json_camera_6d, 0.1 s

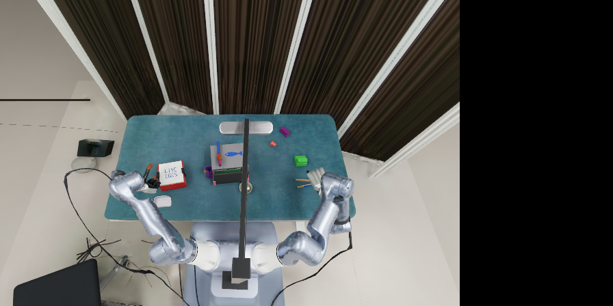R 433 152 1259, -3 41 91, -33 -86 37, 101, tips -29 70 130, -37 157 133, -34 78 77, -48 82 65, -65 81 58. L -409 98 1326, 17 -79 59, -2 59 81, 99, tips -3 69 138, 8 159 146, 13 81 72, 32 79 72, 49 80 66. Camera 1347, 0 -48 -88
{"right": {"position": [0.433, 0.152, 1.259], "rotation": [-0.942, 0.293, -0.165, -0.334, -0.865, 0.375], "gripper": 0.101, "thumb": [-0.029, 0.070, 0.130], "index": [-0.037, 0.157, 0.133], "middle": [-0.034, 0.078, 0.077], "ring": [-0.048, 0.082, 0.065], "little": [-0.065, 0.081, 0.058]}, "left": {"position": [-0.409, 0.098, 1.326], "rotation": [0.985, 0.149, -0.082, -0.022, 0.591, 0.806], "gripper": 0.099, "thumb": [-0.003, 0.069, 0.138], "index": [0.008, 0.159, 0.146], "middle": [0.013, 0.081, 0.072], "ring": [0.032, 0.079, 0.072], "little": [0.049, 0.080, 0.066]}}

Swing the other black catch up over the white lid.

{"right": {"position": [0.433, 0.151, 1.259], "rotation": [-0.941, 0.294, -0.165, -0.336, -0.864, 0.374], "gripper": 0.104, "thumb": [-0.029, 0.071, 0.129], "index": [-0.037, 0.157, 0.133], "middle": [-0.034, 0.078, 0.077], "ring": [-0.048, 0.082, 0.064], "little": [-0.065, 0.081, 0.058]}, "left": {"position": [-0.420, 0.099, 1.322], "rotation": [0.986, 0.148, -0.078, -0.025, 0.591, 0.806], "gripper": 0.104, "thumb": [-0.003, 0.070, 0.138], "index": [0.008, 0.159, 0.146], "middle": [0.013, 0.081, 0.072], "ring": [0.032, 0.079, 0.072], "little": [0.049, 0.080, 0.066]}}
